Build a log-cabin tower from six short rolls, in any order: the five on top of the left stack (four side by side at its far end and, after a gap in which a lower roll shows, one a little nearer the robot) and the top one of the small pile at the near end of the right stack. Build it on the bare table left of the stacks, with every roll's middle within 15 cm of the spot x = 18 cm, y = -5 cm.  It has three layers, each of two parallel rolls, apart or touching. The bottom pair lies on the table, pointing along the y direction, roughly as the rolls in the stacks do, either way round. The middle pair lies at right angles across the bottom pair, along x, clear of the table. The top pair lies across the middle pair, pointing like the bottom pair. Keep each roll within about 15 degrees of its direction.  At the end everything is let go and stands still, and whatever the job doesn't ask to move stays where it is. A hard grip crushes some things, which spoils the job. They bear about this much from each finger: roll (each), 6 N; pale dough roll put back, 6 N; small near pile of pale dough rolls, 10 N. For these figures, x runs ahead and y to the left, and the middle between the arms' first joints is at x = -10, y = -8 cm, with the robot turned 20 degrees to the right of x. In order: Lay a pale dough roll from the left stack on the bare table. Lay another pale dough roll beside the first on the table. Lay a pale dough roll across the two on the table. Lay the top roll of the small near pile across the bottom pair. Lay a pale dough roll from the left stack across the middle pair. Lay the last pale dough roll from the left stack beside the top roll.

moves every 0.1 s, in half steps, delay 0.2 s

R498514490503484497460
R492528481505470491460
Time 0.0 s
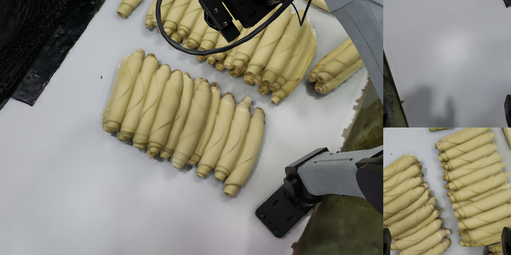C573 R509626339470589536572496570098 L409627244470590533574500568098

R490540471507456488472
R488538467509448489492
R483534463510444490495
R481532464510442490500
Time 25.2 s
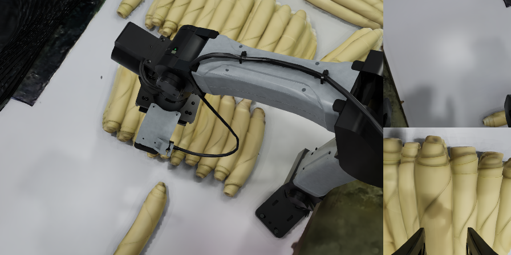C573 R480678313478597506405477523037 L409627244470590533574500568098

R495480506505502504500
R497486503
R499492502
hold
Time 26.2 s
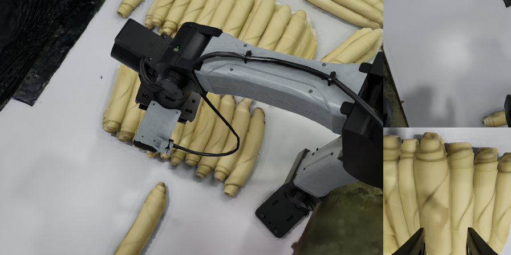C573 R481676313478597508406476524039 L409627244470590533574500568098

R525532517496494486500
R520538514496494486500
R514540509496496489500
R509540505496496492500
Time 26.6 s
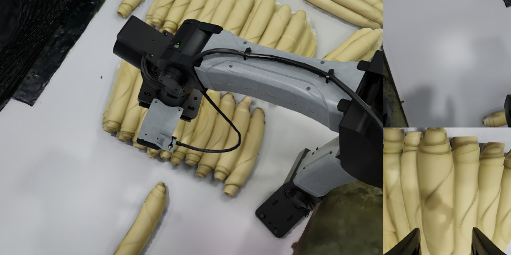C573 R482677315480598508405478522046 L409627244470590533574500568098

R509542505498498493500
R509546505498498493500
R509546505498498493500
R507540503498498493500
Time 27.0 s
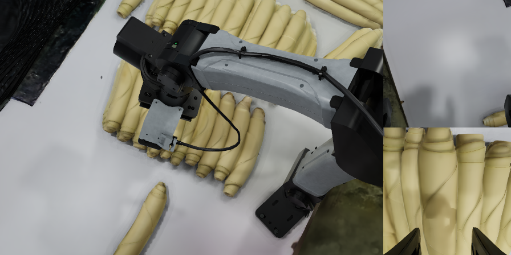C573 R482679315481598507404479521046 L409627244470590533574500568098

R507532503497498495500
R509528502497498495500
R510528503495500493500
R512528502495500493500
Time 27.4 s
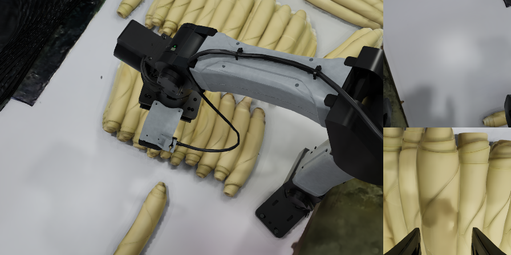C573 R482680316481598508404479521046 L409627244470590533574500568098

R512528502495498493500
R510524500497498495500
R506514499
R500506500
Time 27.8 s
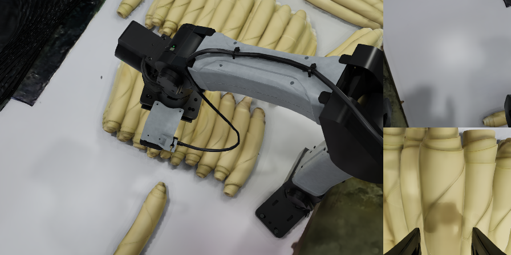C573 R483683316483598507404482521046 L409627244470590533574500568098

hold
hold
hold
hold
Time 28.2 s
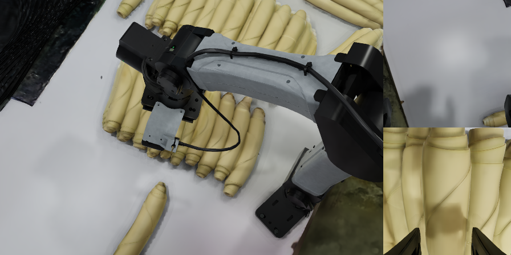C573 R483684316483598506404482520046 L409627244470590533574500568098

R500506497
R500512497
R497516497
R496518499
R494510501
R496504499
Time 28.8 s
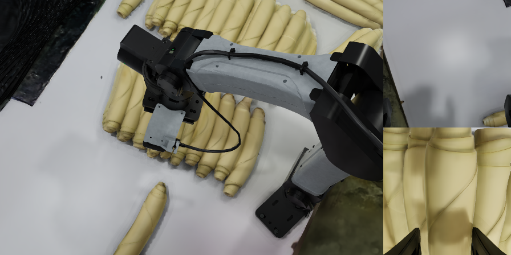C573 R483686316484599506404483520046 L409627244470590533574500568098

hold
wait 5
R497500500500500500492
R497500500500500500492
R500500500500502500495
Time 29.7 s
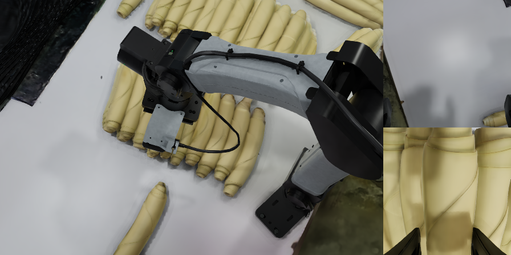C573 R483687316483598506404482520045 L409627244470590533574500568098

hold
hold
hold
hold
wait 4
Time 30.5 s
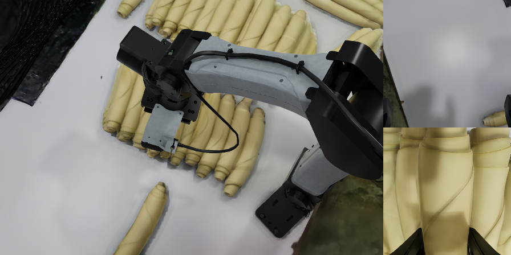C573 R482687316482598506404482521039 L409627244471590533574500568098

hold
R503500500500500497505
R503500500500500497505
R503500500500498497496
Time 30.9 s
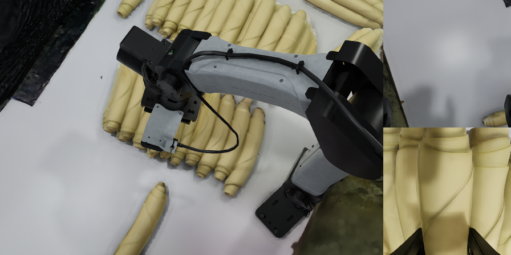C573 R482687316483598506404482521040 L409627244471590533574500568098

R500500503500498500494
hold
hold
hold
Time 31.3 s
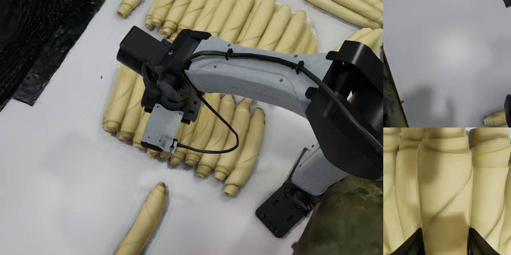C573 R482687316483598506404482522039 L409627244470590533574500568098

hold
R501476498
R501452498
R493434484501502498500
R476424475502506504500
R475440480505506507500
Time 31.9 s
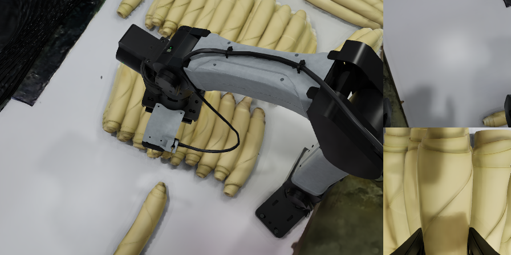C573 R484685315486599504403485521039 L409627244470590533574500568098

R480458486504506508500
R488472498504508508500
R487474503504506511500
R482474503507504513500
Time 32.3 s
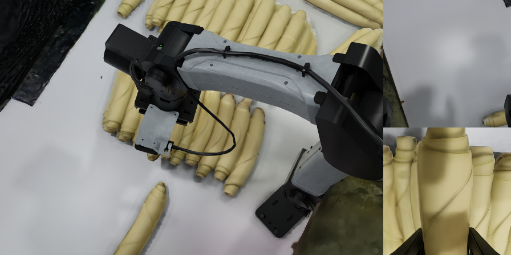C573 R483679312489599504403488522039 L409627244471590533574500568098

R479474506506504515500
R479474506506502515500
R481480505506500512500
R483488505504500508500
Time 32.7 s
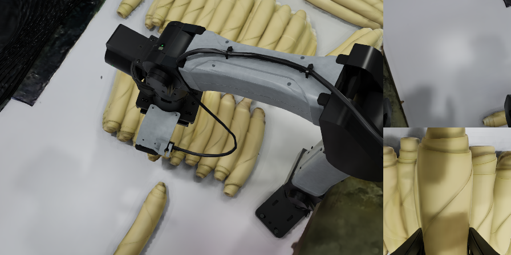C573 R483678312489599504404488524039 L409627244471590533574500568098

R489496501
R494500501
hold
hold
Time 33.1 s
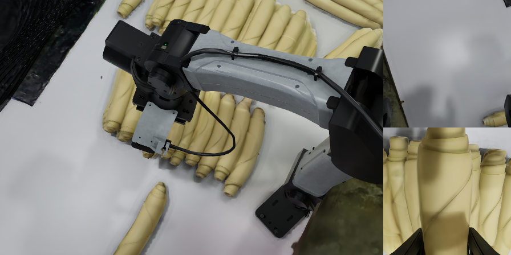C573 R481676313484599506404483524039 L409627244471590533574500568098

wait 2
R486498476500502500500
R471496453500506500500
R462498436500508500500
R460504434498514499500
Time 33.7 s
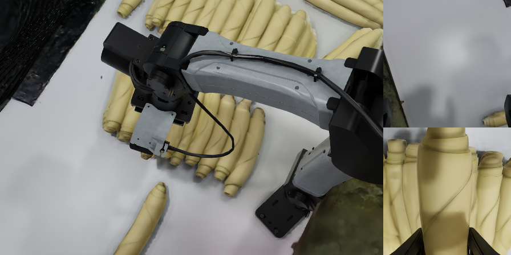C573 R479676311484598507404482524039 L409627244471590533574500568098

R464514440498518496500
R463520441499520494500
R461522440499520494500
R460520439501520496500
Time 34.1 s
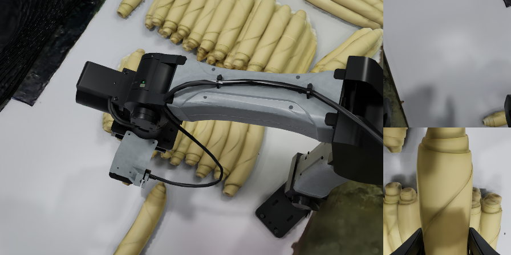C573 R472674298482598506405481525039 L409627244471590533574500568098

R458518440503520497500
R459518443503522497500
R459520443503522497500
R459522443503520497500
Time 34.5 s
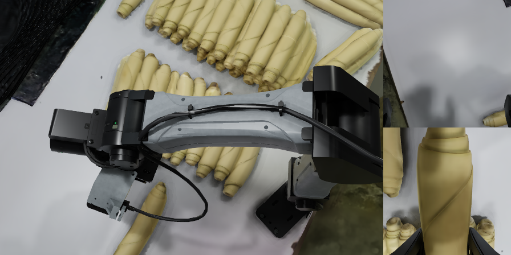C573 R465676286483598507406482530039 L409627244471590533574500568098

R460528442501520496500
R460532444501520496500
R475528467501516496500
R482538478503514497500
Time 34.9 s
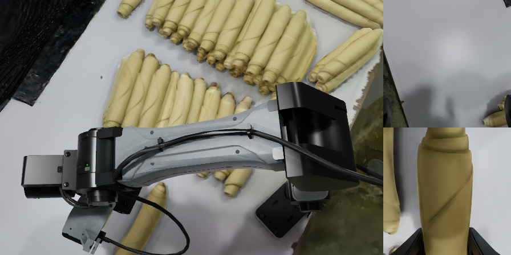C573 R458678274483598507408482536039 L409627244471590533574500568098

R487546487503514497500
R486552486504512495500
R489546491504508495500
R496544499504506495500
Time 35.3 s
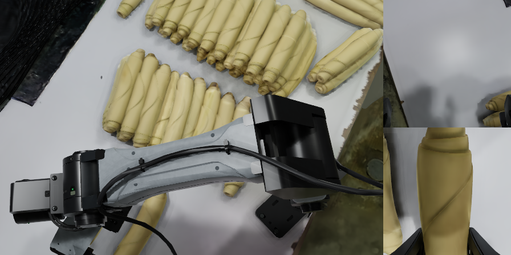C573 R455681269484598507410483541039 L409627244471590533574500568098

R498540506504506498500
R501542506504504498500
R507548508504504495500
R511550506503502493500
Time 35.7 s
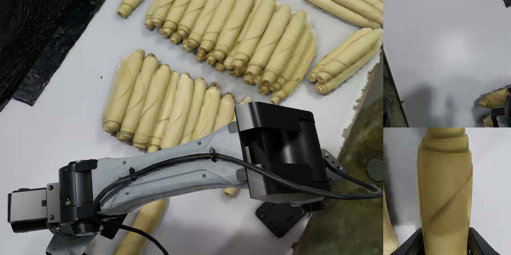C573 R453684268483598508412481543039 L409627244471590533574500568098

R511550506503502493500
R509550508503502493500
R512548507503502493500
R512542507503502493500
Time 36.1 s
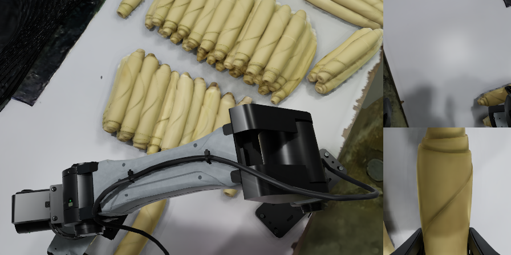C573 R452687268483598508412481544039 L409627244471590533574500568098

R512536507503502493500
R512532507503502493500
R512530507505500491500
R514530509505500491500
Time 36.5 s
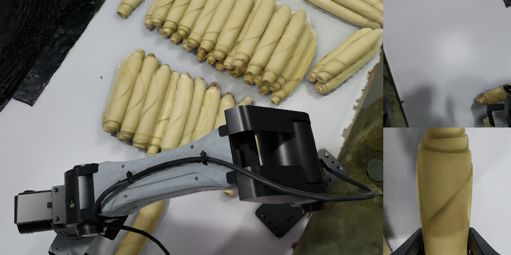C573 R452689267482598508412481544039 L409627244471590533574500568098

R514530509505500491500
R513526506503500493500
R509516505
R503506503
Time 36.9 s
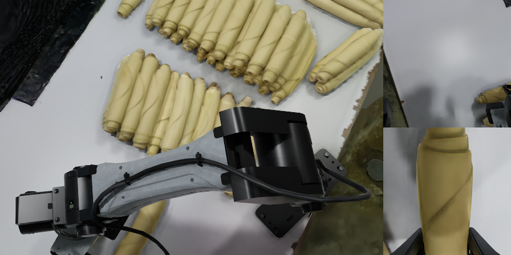C573 R453691268485598509412482544039 L409627244471590533574500568098

hold
hold
hold
hold
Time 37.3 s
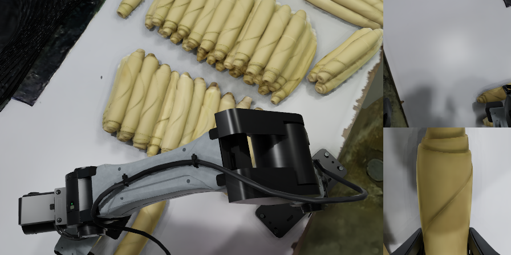C573 R454693268486599509412483544039 L409627244471590533574500568098

R502500501500500500510
R502500501500500500510
R502500501500500500506
hold
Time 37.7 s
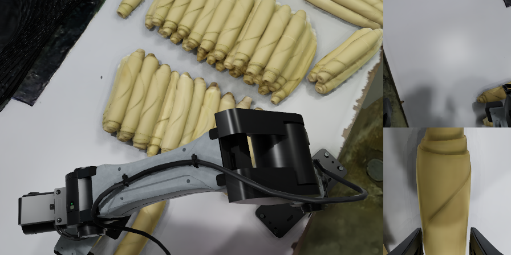C573 R453693268485598509412483544045 L409627244471590533574500568098

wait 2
R504476498
R508452496
R511426499502498501500
R509400502502494507500
R512398523501492511500
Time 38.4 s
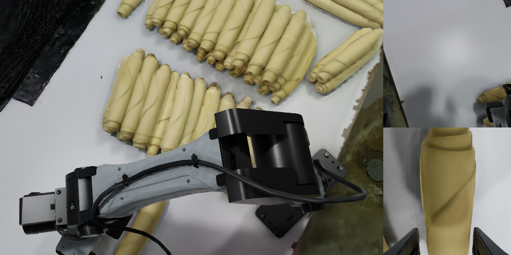C573 R455692269488599510412484544048 L409627244471590533574500568098

R519410544501490511500
R527436565501490508485
R530456581503490505485
R534470582502488504492
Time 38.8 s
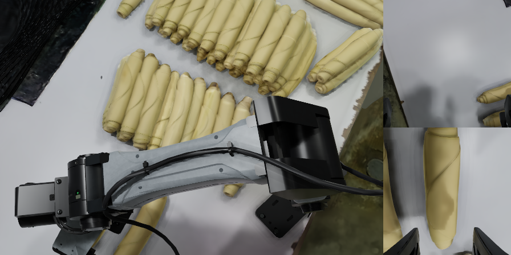C573 R456680272482598510411479541045 L409627244471590533574500568098

R531474576503484505500
R529472572502484507500
R526470570501482511500
R524472569498482512500
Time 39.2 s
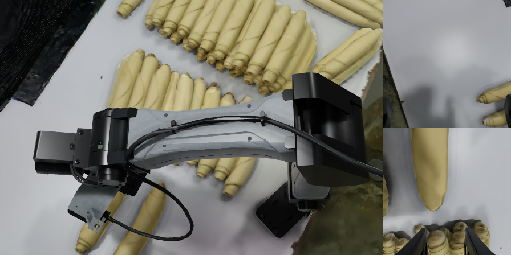C573 R461676286481597513411478539034 L409627244471590533574500568098

R523474567500482513500
R522476565500482513500
R525478561500480513500
R529480562499480514500
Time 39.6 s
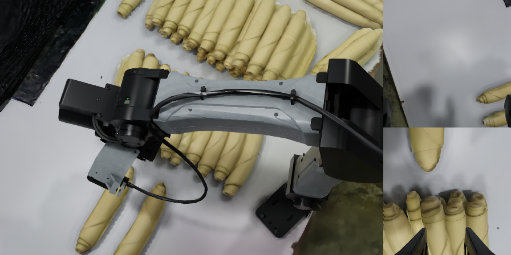C573 R467674300478597513410475535034 L409627244471590533574500568098

R530480561499480514500
R518482535498482512500
R513490529500482513500
R511496524500484513500
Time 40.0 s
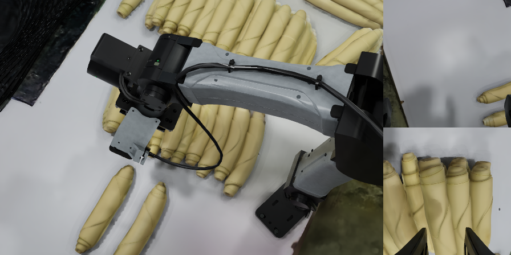C573 R473673312475596513409472531034 L409627244471590533574500568098

R517500527498486512500
R510492523498490512500
R498496512500488513500
R495502503500490513500
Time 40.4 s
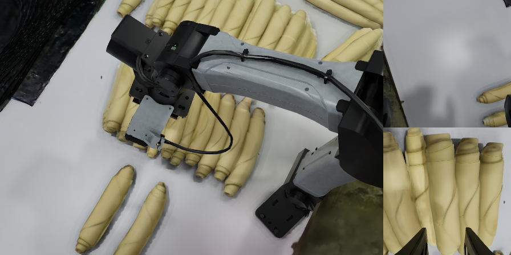C573 R477675317473596512408471527034 L409627244471590533574500568098

R496506502500492510500
R495502503500494510500
R493500505501494511500
R493502505498494512500
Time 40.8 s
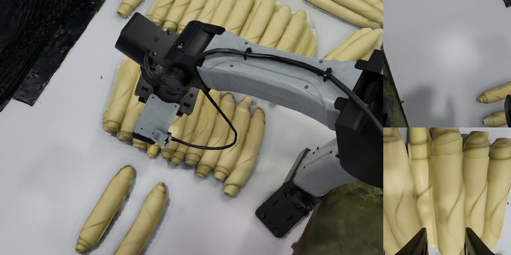C573 R478678318472595511408470524034 L409627244471590533574500568098

R496502505500496510500
R493498505500496510500
R492494501500496510500
R492490501500496510500
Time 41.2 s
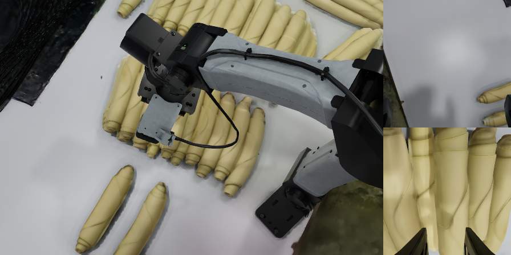C573 R479680319470595511408469522034 L409627244471590533574500568098

R493488499498498509500
R493488499498498509500
R494488498497498507500
R494488498497498507500
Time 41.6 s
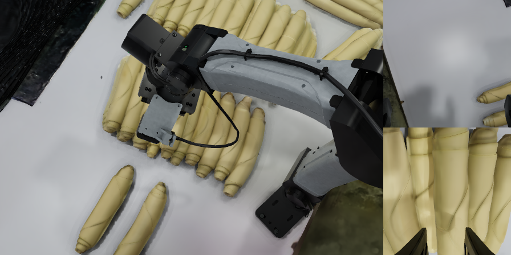C573 R478681320469595511408468521034 L409627244471590533574500568098

R494488498498500506500
R494490498
R497492497
R497496500
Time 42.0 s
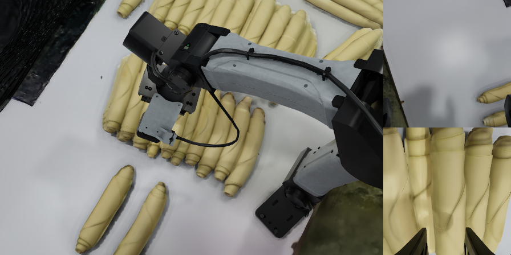C573 R478680319467594510408466521034 L409627244471590533574500568098

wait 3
R497506503
R495512506
R494518508
R495522506
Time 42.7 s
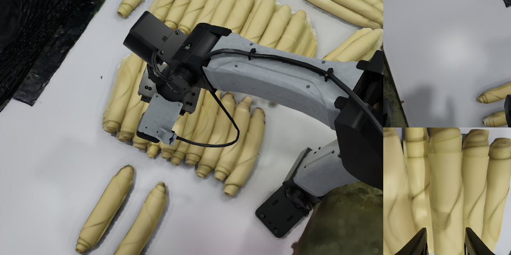C573 R478679319466594510409465521034 L409627244471590533574500568098

R496528505
R499536502
R500540500498500493500
R503536500498500493500
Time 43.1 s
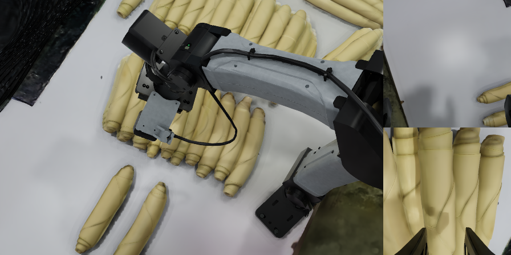C573 R476679320464593511410462520034 L409627244471590533574500568098

R503530500
R504524501
R506524499497500495500
R507524498498500493500
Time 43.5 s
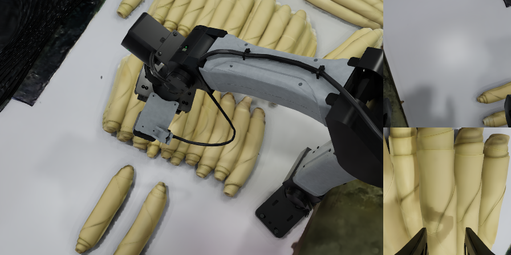C573 R475681321464593511410462520034 L409627244471590533574500568098

R507524498498500493500
R505522497498500493500
R506512499
R502504501
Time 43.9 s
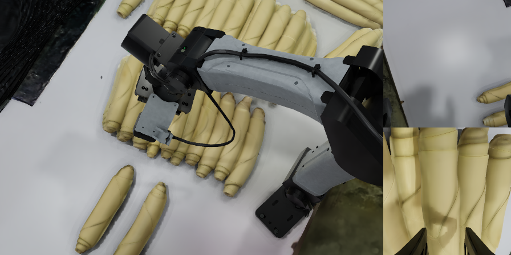C573 R476683320465593510409464521034 L409627244471590533574500568098

hold
hold
hold
hold
hold
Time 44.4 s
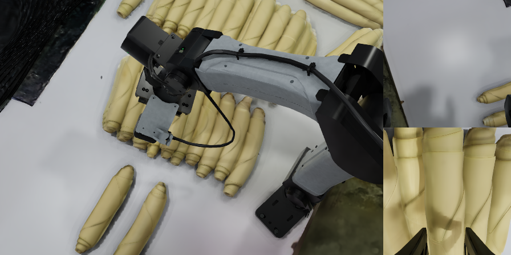C573 R476684320466594510409465521034 L409627244471590533574500568098

hold
hold
hold
R499506502
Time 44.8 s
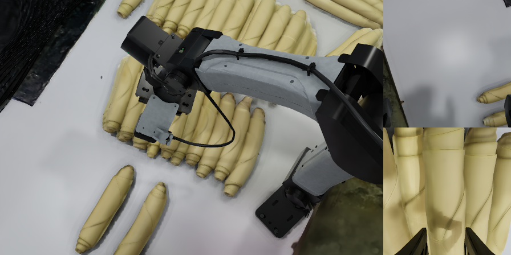C573 R476684321467594511409465521034 L409627244471590533574500568098

R496512502
R494516501
R494520501
R492518501
R492512501
R494508501
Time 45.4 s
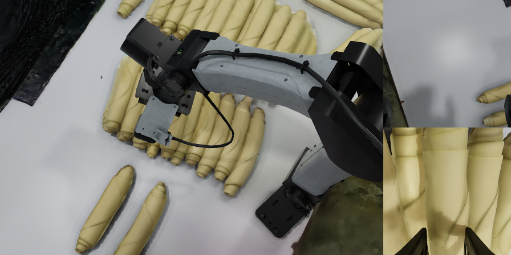C573 R476686321467594510409466521034 L409627244471590533574500568098

R496504499
R497502497
R497502497
R497502497
R497502497
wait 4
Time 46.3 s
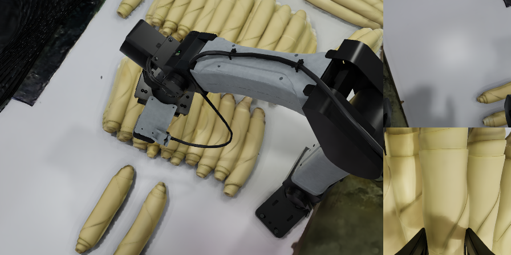C573 R475688321467594511409465521034 L409627244471590533574500568098

R498502499499500502492
R498500499499500502492
R500502497499500502495
R503502497
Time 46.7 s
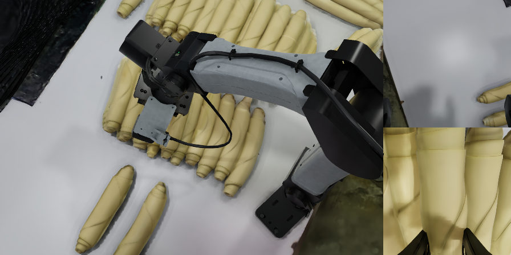C573 R475687321466593511409465521029 L409627244471590533574500568098

R503502497
R503502497
R503502497
R503502497
R503502497
R503502497
R503502497
R503502497
R503502497
R503502497
R503478497
R503454497
R502432491497506500500
R499412486499514502500
R496422489501512506500
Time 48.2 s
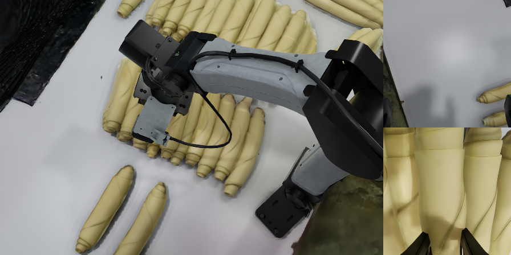C573 R475687321467594511409466522028 L409627244471590533574500568098

R499438494503510505500
R504458501502508504500
R502466504503504503500
R498464506503502505500
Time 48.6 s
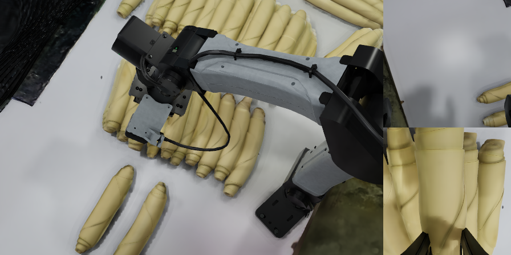C573 R475681319468594511410466526028 L409627244471590533574500568098

R497464507505502507500
R494466508505500507500
R495474506505500507500
R499488504
